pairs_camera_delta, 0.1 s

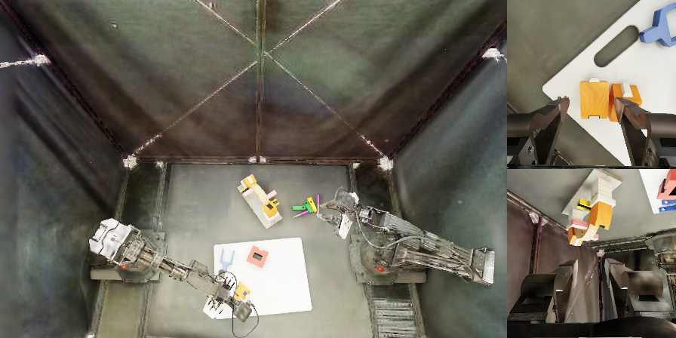R 235 145 1033, -74 -7 67, -43 81 -39, 29. L -101 456 1076, 8 48 88, 58 -74 35, 52. Camera 1247, 0 -44 -90

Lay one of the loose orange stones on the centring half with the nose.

R: position x=+0 y=+0 z=+0 grip=+1 | L: position x=+1 y=+1 z=+8 rotation rx=+0.2 ry=-0.4 rz=+0.3 grip=+1
